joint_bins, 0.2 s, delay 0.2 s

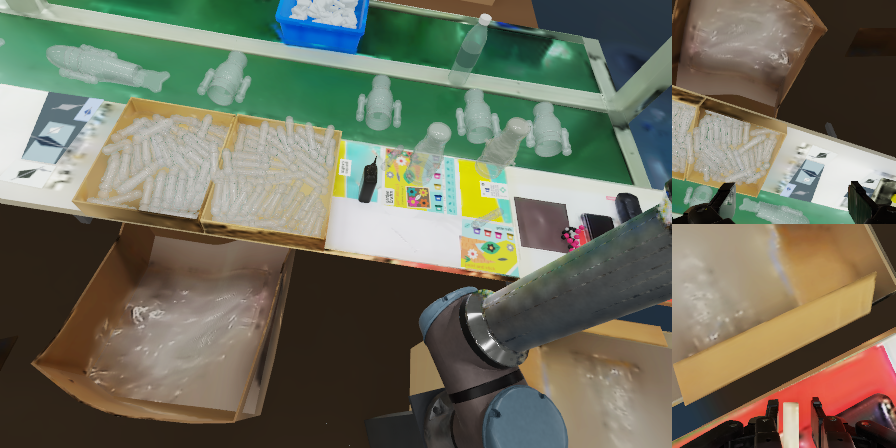R joints 6 -70 113 -132 -90 -37, 189 -817 36, -1 0 -100, 72 69 -1, 29. L joints 72 -126 112 -103 -81 -16, 377 370 423, 49 1 -87, -2 100 0, 88. Camera 75 2 757, 45 -19 -87, -21 -97 11

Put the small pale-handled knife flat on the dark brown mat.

128 129 128 127 128 128 77 128 128 128 128 128 128 255
